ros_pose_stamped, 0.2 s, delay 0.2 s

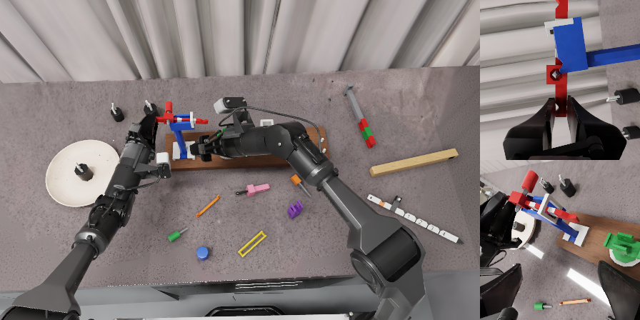R 388 67 168, 32 68 -66, 44 -72 -54, 90. L 439 208 193, 97 -24 -4, 0 16 -99, 14. Camera 2 9 852, 45 -1 -89, -3 -100 0
right_pose: {position: {x: 0.3879, y: 0.0665, z: 0.1682}, orientation: {x: -0.897, y: -0.154, z: -0.236, w: 0.340}}
right_gripper: {position: 0.0897}
left_pose: {position: {x: 0.4392, y: 0.2075, z: 0.1929}, orientation: {x: -0.400, y: 0.601, z: -0.510, w: 0.468}}
left_gripper: {position: 0.0137}

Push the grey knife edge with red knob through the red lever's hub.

right_pose: {position: {x: 0.3898, y: 0.0650, z: 0.1677}, orientation: {x: -0.898, y: -0.152, z: -0.236, w: 0.340}}
right_gripper: {position: 0.0902}
left_pose: {position: {x: 0.4402, y: 0.1971, z: 0.1929}, orientation: {x: -0.405, y: 0.594, z: -0.512, w: 0.470}}
left_gripper: {position: 0.0000}
